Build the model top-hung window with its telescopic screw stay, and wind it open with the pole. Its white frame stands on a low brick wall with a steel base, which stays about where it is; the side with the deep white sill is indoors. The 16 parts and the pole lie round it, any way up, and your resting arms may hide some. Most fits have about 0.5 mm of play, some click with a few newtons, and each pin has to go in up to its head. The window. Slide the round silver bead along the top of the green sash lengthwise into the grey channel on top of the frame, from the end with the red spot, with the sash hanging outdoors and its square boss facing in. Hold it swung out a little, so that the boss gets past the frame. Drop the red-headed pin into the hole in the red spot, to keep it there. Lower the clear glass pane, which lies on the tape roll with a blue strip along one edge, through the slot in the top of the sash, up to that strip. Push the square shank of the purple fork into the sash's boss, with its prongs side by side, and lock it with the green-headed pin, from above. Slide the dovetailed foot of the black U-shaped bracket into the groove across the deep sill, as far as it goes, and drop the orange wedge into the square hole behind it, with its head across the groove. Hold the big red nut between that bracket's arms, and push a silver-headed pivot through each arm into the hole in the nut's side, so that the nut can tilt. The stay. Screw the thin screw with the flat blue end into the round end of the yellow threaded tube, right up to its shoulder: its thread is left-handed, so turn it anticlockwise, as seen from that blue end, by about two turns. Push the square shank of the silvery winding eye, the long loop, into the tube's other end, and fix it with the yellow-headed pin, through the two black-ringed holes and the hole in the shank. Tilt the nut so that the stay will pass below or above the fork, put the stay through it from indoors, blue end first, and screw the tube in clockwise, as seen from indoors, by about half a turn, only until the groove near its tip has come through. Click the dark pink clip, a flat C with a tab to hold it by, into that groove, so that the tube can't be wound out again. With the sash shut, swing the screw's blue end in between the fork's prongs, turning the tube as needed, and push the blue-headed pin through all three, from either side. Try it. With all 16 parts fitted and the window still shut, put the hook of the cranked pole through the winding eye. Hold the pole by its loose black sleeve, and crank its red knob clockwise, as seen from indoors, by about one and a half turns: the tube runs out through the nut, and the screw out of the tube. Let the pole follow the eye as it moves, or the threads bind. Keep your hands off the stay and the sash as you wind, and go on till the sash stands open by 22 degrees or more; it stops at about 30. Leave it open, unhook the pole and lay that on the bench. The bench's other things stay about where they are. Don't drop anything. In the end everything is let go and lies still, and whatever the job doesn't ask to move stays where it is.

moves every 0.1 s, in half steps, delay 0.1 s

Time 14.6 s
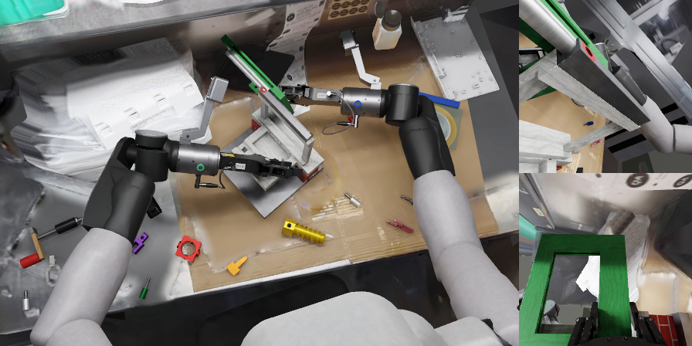C572 R503750372402517514519597517038e585727285 L516741328597523498519415451071e430706253

R517500483
R522500476
R528500472e542504473
R533500465e555500469
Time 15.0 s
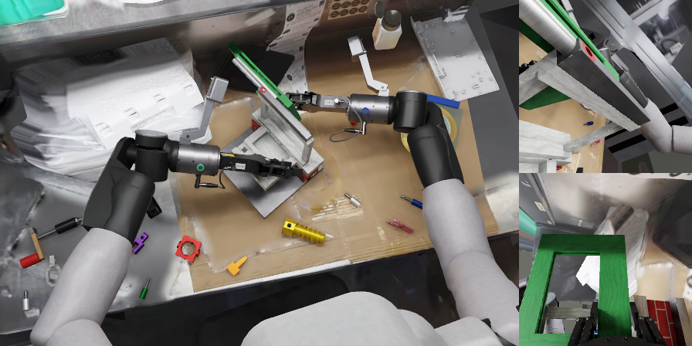C572 R507750367402517514519596518038e590728281 L516741328597523498519415451071e430706253

R536500462
R534500462
R533500463
R530502467e553488473
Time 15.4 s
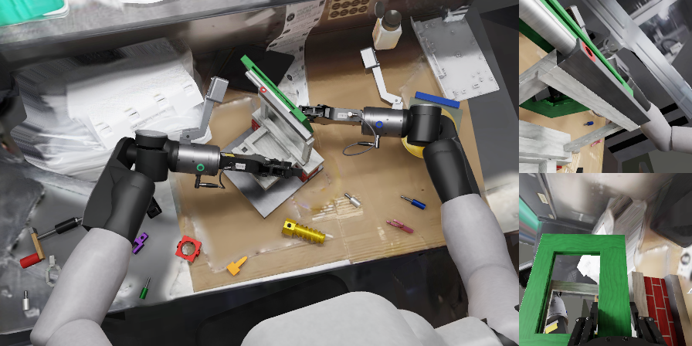C572 R514750360402517514520596518038e598729275 L516741328597523498519415451071e430706253

R524502471499500504490e557482481
R513502482
R512500485
R513500483497500501490
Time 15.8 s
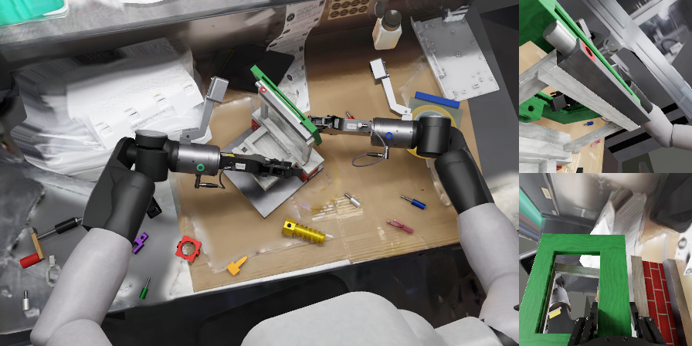C572 R517750356402516514518597517038e606727271 L516741328597523498519415451071e430706253

R513500483e538480495
R509500486e542476501
R511500489
R509500488
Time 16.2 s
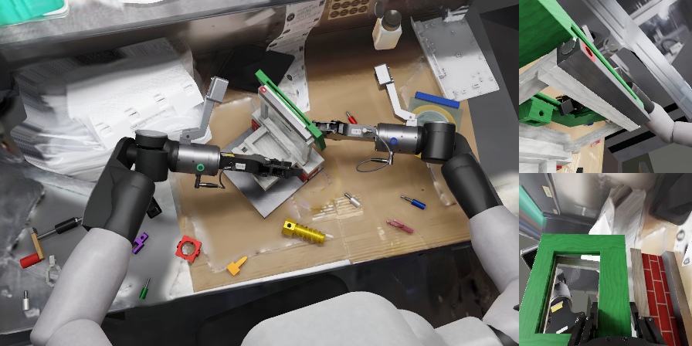C572 R519750353402515514517597516038e611724270 L516741328597523498519415451071e430706253

R508500490
R507500492e525482503
R505500493e527478508
R505500493
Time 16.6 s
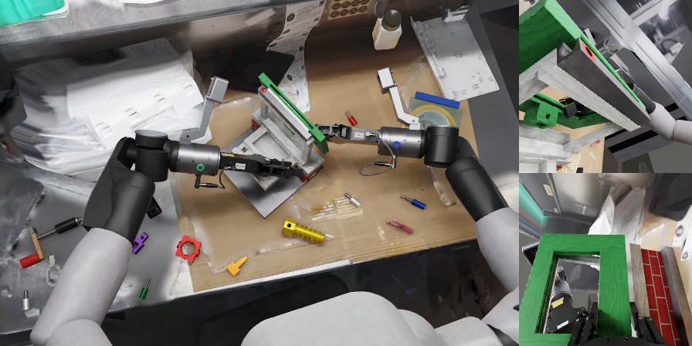C572 R521750351402515514517597516038e615722269 L516741328597523498519415451071e430706253

R503500497
hold
hold
Re509492505
Re509492505
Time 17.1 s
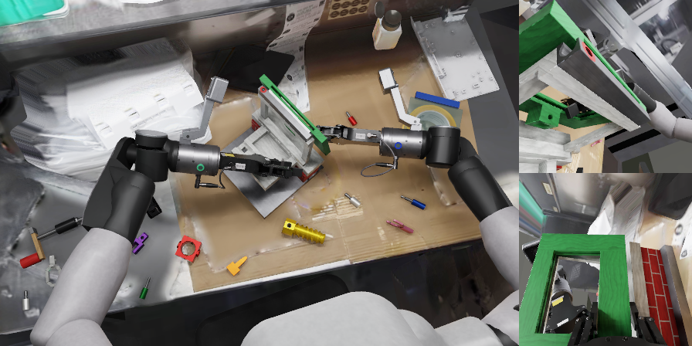C572 R521750351402515514517597516038e617721270 L516741328597523498519415451071e430706253

hold
hold
hold
R501500498499500502514
R501500498499500502507
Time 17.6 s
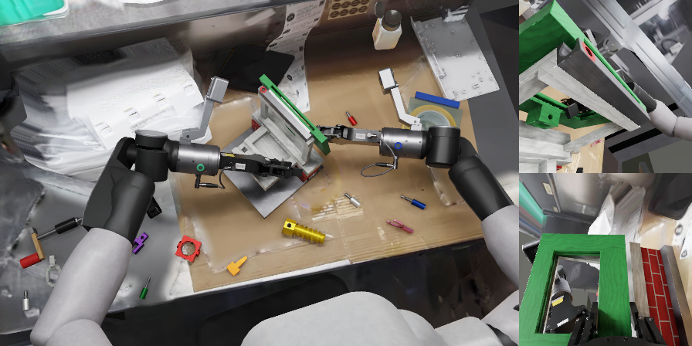C572 R521750351402515514517597516038e617720270 L516741328597523498519415451071e430706253

R501500498500500500506
hold
hold
R501504503
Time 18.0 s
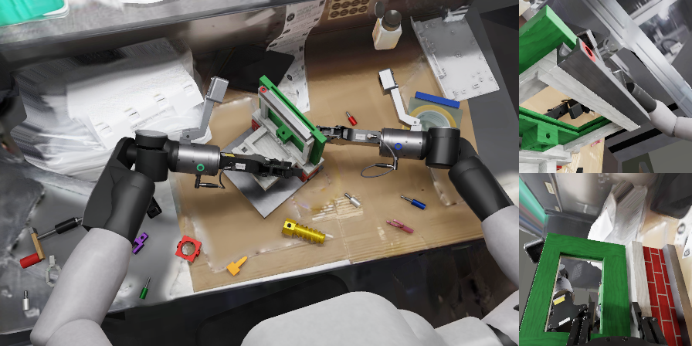C572 R521749350402514513517597516045e618720270 L516741328597523498519415451071e430706253

R510502502
R517500500
R534498496
R543496493
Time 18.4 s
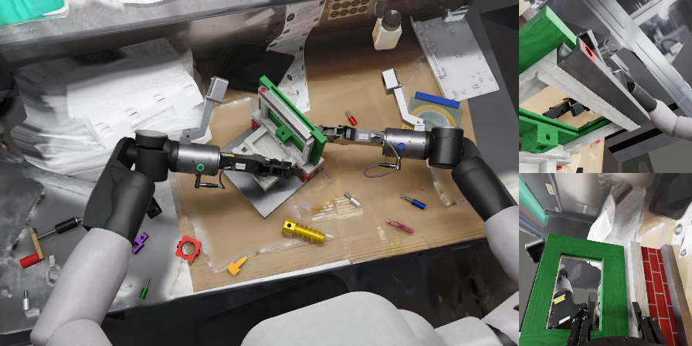C572 R523749350402515514517597517045e619718270 L516741328597523498519415451071e430706253

R557500496502498484500e546454503
R564502501507496471500e556438511
R568506513515490450485
R567510521516488436485
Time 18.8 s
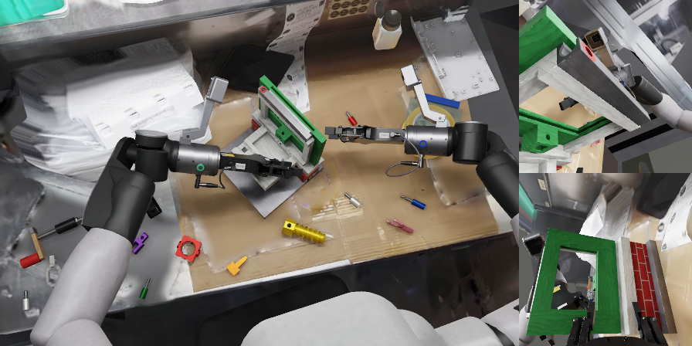C572 R534749350405528512530593520042e627710271 L516741328597523498519415451071e430706253

R556504532521488429490
R546504537523486429500
R533510538521486433500e495458558
R526514544521486433500e480470563
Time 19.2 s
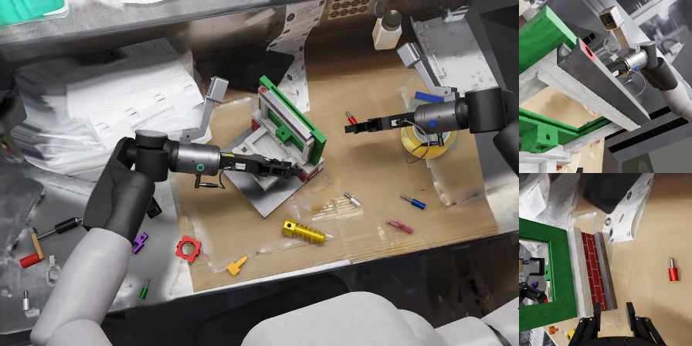C572 R546754355429570511569564534030e631701278 L516741328597523498519415451071e430706253

R520524542521486433500
R509526544522486438500
R498534533516486448500
R496540528513488456500e456492554
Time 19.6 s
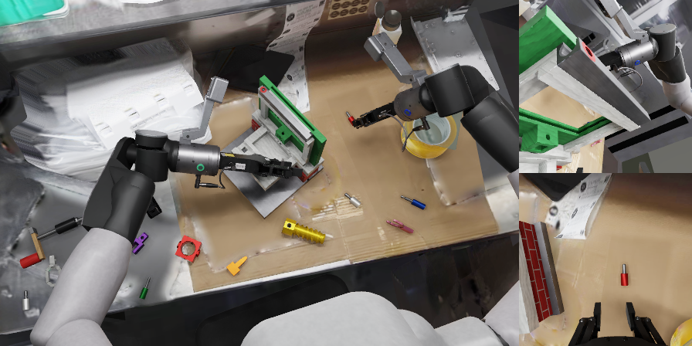C572 R552761363468593517586521547030e624699290 L516741328597523498519415451071e430706253

R498536523510494469500
R494528515507496481500
R498514510504498491500
R499504504e499488508
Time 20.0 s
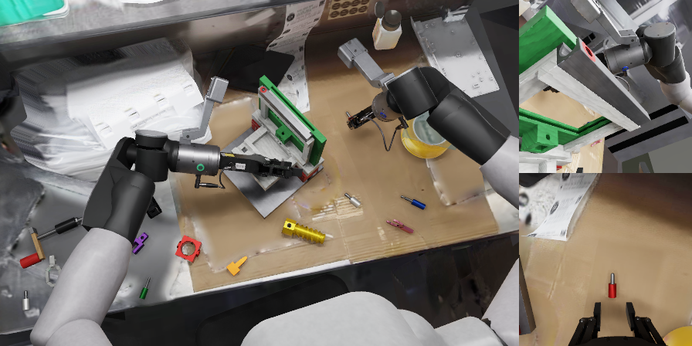C572 R552768366486597521586501551030e618699296 L516741328597523498519415451071e430706253

R500498504e504486506
R502498505
R503498503
R503500503
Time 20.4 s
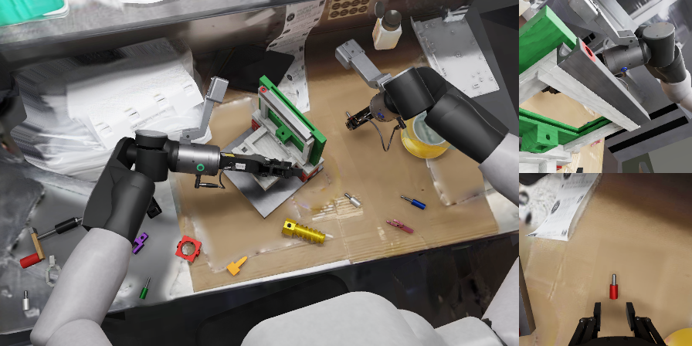C572 R551768366486597521586501552030e618698297 L516741328597523498519415451071e430706253

hold
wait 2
R500504504
R499508504
R496518505
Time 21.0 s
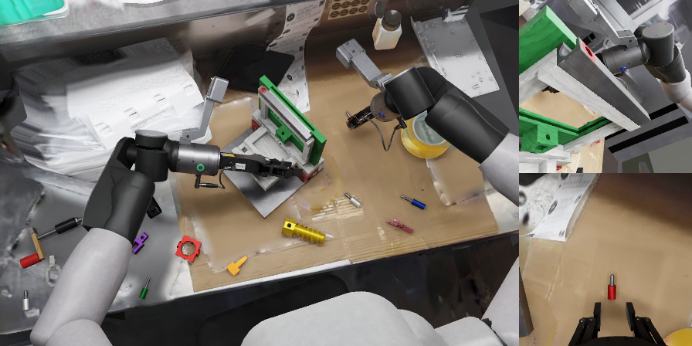C572 R552769366487597521586500552030e618697297 L516741328597523498519415451071e430706253

R496524505e500482511
R497520501e504474512
R504510506
R501508509
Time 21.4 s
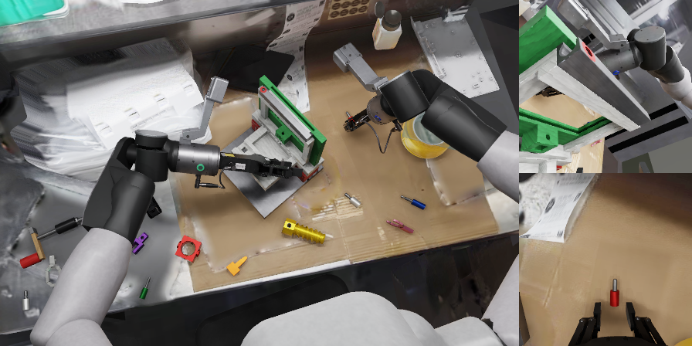C572 R551773367487597521586501552030e617696299 L516741328597523498519415451071e430706253

R498512506
R497508503e501482509
R497510503e502478511
R503508508
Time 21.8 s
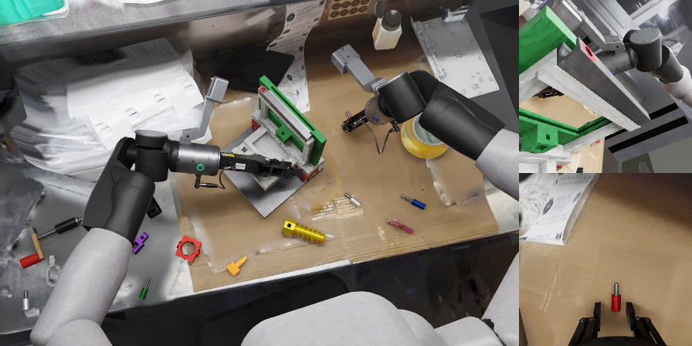C572 R550775367486597521586501552030e617694300 L516741328597523498519415451071e430706253

R502506507
R499504504
R499504502
R499502502502500501470e502486505
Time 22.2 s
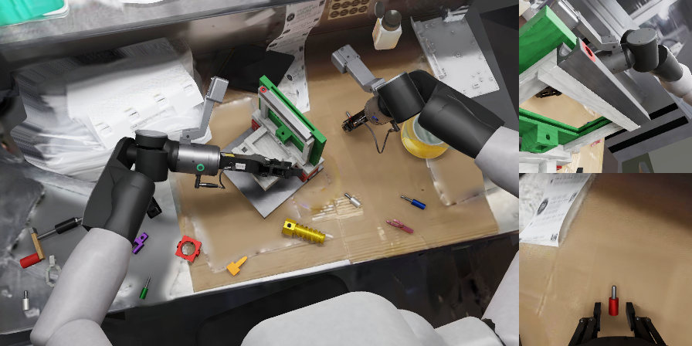C572 R551777368487597521586500552030e617693301 L516741328597523498519415451071e430706253

R499500502502500501470e502486505
R501496503500500500482
R499496502500500500490
R500500500500500500490
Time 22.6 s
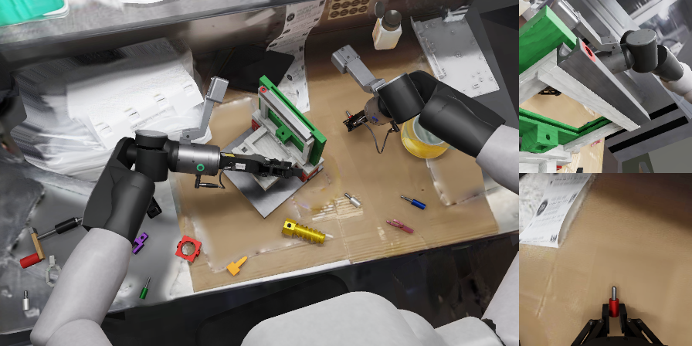C572 R551777368486597522586501551011e617692302 L516741328597523498519415451071e430705253

R500500500500500500490
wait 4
R500496500 L492496499507502505500
R500492500 L485492499513504511500
R500482500 L468480499524508526500
R499474502 L456472496533512536500
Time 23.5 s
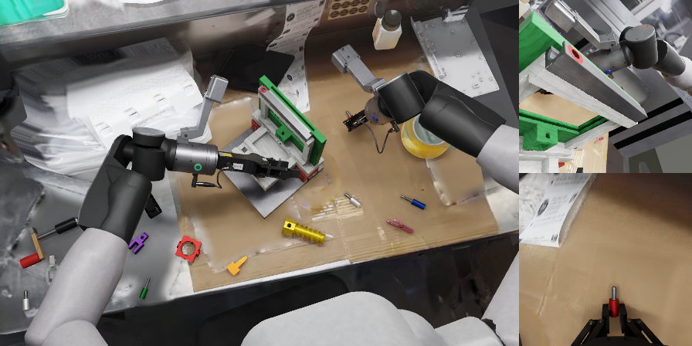C572 R551776368486597522586501551011e617691302 L514740327596529497523419446071e428703252

R500472523516496491490e501480509 L444460496543516544500
R500474545530492484490e493484512 L440460494545516549500
R493462562547488477490 L448460495541514544500
R486450570559486473490 L457466494533512536500
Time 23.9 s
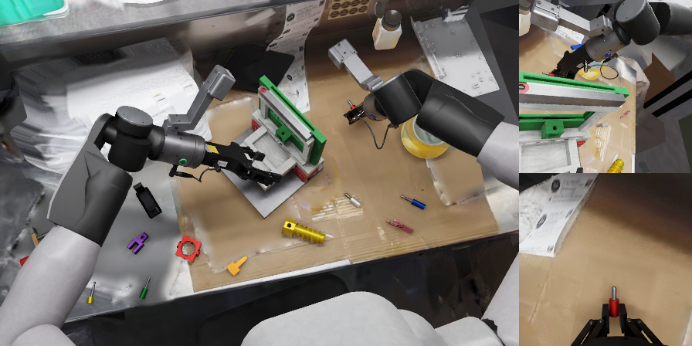C572 R551771375494593536584485553011e617689303 L503734326582557501538448424071e419693250

R474440552564484478490 L470478495522510526500
R470438540565482482490 L482484497515506516500
R469438518564478488490 L492492499508502507500
R470436501564474495490 L496496500e494484500
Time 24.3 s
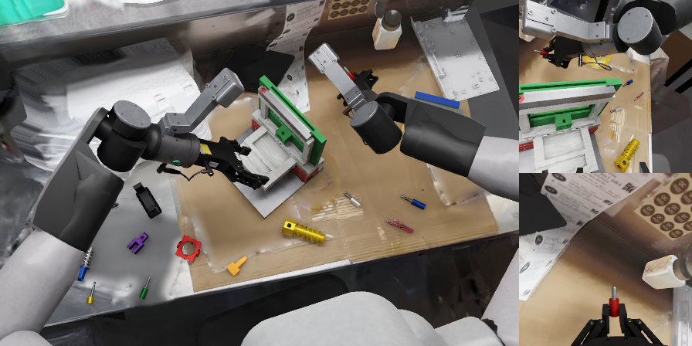C572 R548759387501570571574452547011e616690303 L498731326572569506540465415071e415686249

R472430485562468500490 Le497484503
R473424477561464504490
R472412472558460501490e541490464
R468408471555458497490e538486467
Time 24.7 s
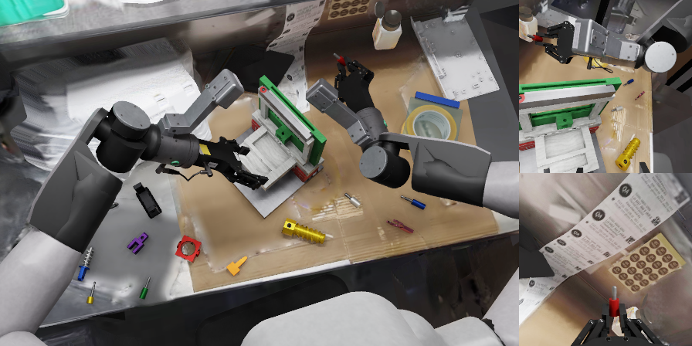C572 R540741387481528594566432533011e622689299 L497730326571570506540467415071e414684248

R467406468552456492490
R464406465553456484490
R465412463555460478490
R464418460554462476490
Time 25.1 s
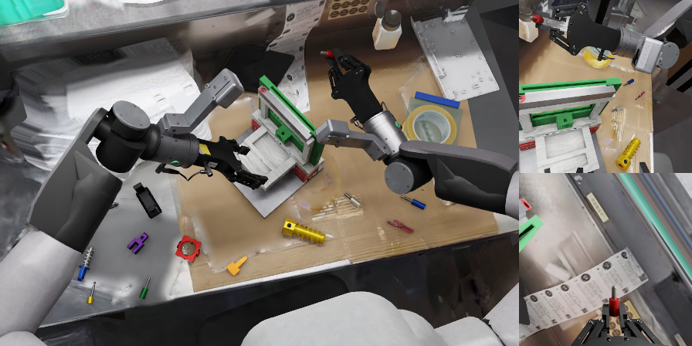C572 R530718378447489584549415520011e628685294 L497730326571570507540467415071e414684248

R464434459555464469490
R467442462556468466490
R472460466555472463490
R474470468554474461490
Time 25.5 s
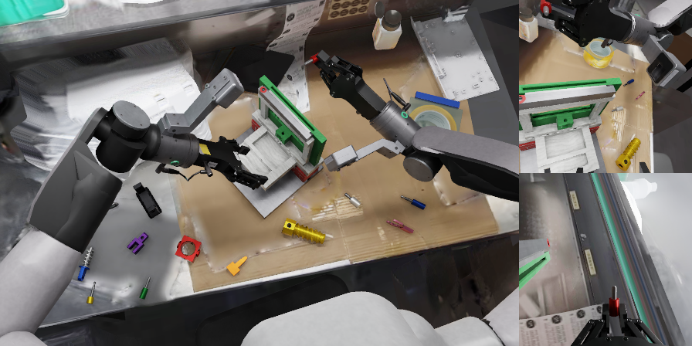C572 R522706368423475559526404493011e631680293 L497730326571570507540467415071e414684248

R479486477555478457490 Le499488504
R483492483557480458490e503496497 Le499488504
R486502492557484458490e500500500
R489508502556488459490
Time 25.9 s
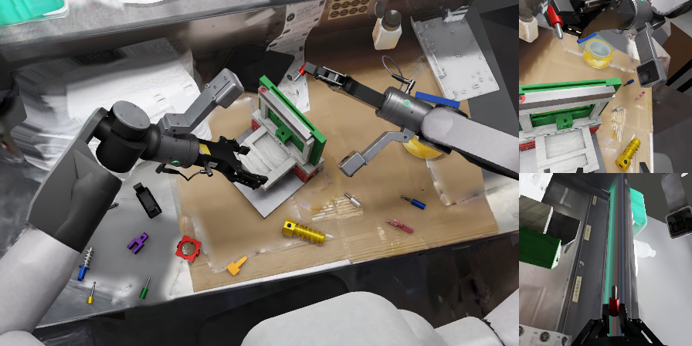C572 R517704362408483535500410456011e631678293 L497730326571570507540467415071e413682249

R488514508559488458490
R485508516560488461490
R478508517561488463490
R473510515561486463490
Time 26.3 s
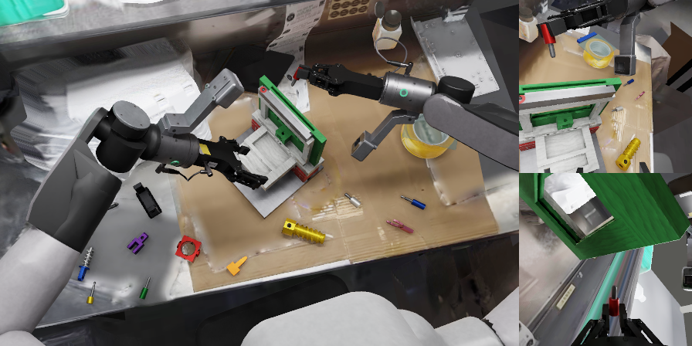C572 R514708363402500522482439423011e630677295 L497730326571570507540467415071e413682249

R459512506560480465490
R449512498559478469490
R447508488550478476490
R451508481539478481490
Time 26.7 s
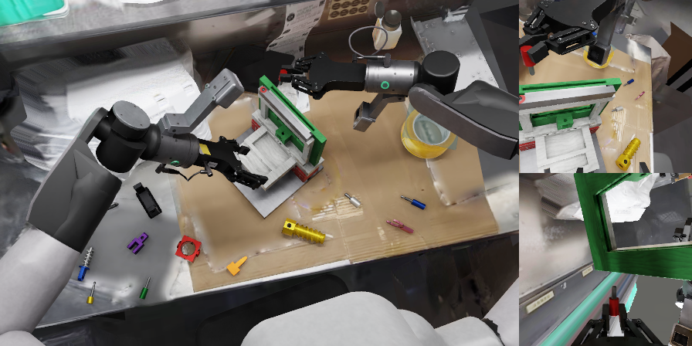C572 R507712363402516513483477404011e625676300 L497730326571570507540467415071e413682249

R463504484527482487490
R473502487515488493490
R487500495508494497490e492510505
R494500498 Le499490504
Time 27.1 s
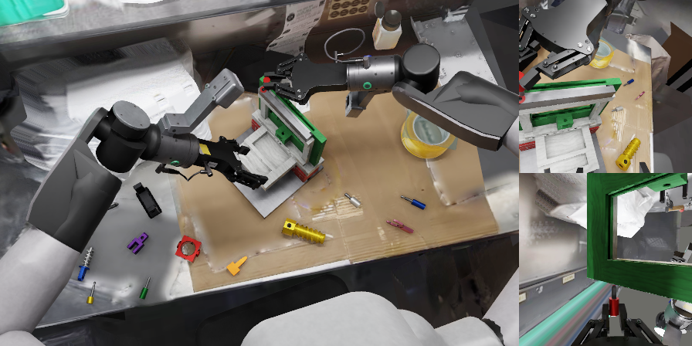C572 R500714360403525505494499400011e621676304 L497730326571570507540467415071e413682249

Le499490504
hold
hold
hold
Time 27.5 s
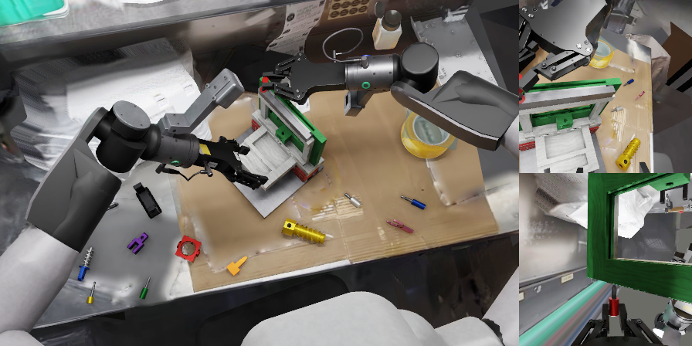C572 R499714360403525505495500400011e621677304 L497730326571570507540467415071e413681249

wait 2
R498500499
R496500500
R496502500
R499504502
R500506500
R500506500
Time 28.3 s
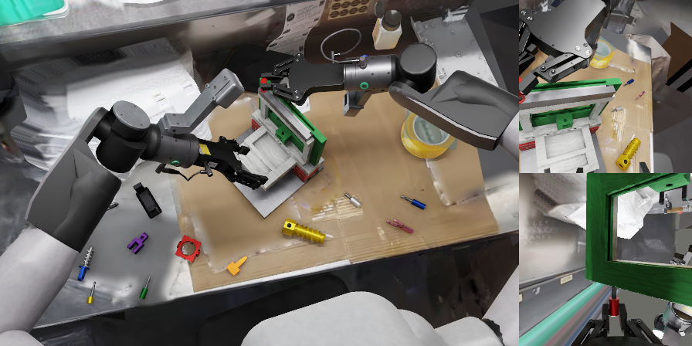C572 R499714360403525505495500400011e620677304 L497730326571570507540467415071e413681249

R500504500
hold
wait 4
R499504502
R497504501
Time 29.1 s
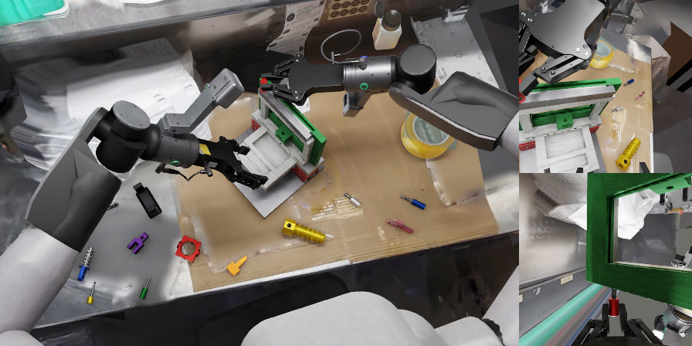C572 R499715360403525505495500400011e620678304 L497730326571570507540467415071e413681249

R500502500
hold
hold
R501498498
R500498500
R498498499
hold
R500498500
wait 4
R500502500
R500508500
